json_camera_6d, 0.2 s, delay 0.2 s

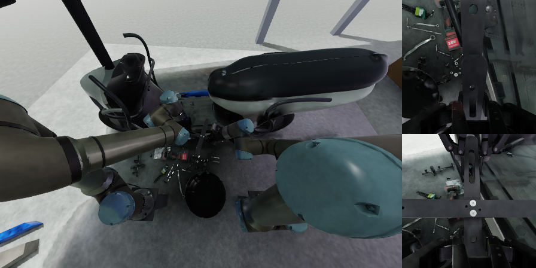R 50 32 786, -56 21 80, 28 -86 43, 31. L -79 -12 781, 25 51 82, 28 -85 44, 32. Camera 1120, -1 -46 -89
{"right": {"position": [0.050, 0.032, 0.786], "rotation": [-0.780, -0.466, -0.418, 0.285, -0.858, 0.426], "gripper": 0.031}, "left": {"position": [-0.079, -0.012, 0.781], "rotation": [-0.925, -0.121, 0.360, 0.284, -0.850, 0.444], "gripper": 0.032}}

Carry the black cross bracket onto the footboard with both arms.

{"right": {"position": [-0.008, -0.049, 0.818], "rotation": [-0.659, -0.665, -0.351, 0.590, -0.747, 0.308], "gripper": 0.000}, "left": {"position": [-0.114, -0.131, 0.826], "rotation": [-0.779, -0.409, 0.474, 0.588, -0.739, 0.329], "gripper": 0.000}}
